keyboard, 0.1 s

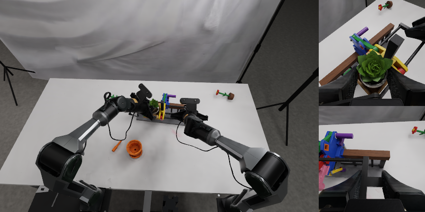R 134 718 463, 5 69 72, 100 1 -9, 33. L -35 681 473, 56 70 45, 62 1 -79, 49. Camera 910, 0 82 57, 100 0 0

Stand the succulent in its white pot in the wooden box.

R> x14 L> f1 x15
